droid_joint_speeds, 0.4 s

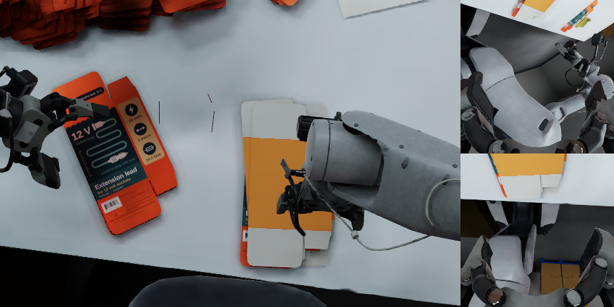R joints 16 -55 -28 -104 44 57 53, 312 -125 200, -21 3 -98, 4 -100 -4, 117. L joints 53 -28 -59 -94 -37 57 -80, 355 229 301, -13 -77 -63, 72 -50 47, 116. Camera 193 -2 1316, 17 2 -98, 13 -99 0

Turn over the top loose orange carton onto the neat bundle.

[-0.33, -0.34, -0.29, -0.17, 0.93, 0.00, -1.68, 0.04, -0.62, 0.45, 1.19, -0.07, -1.51, 0.00, 0.66, 0.04]
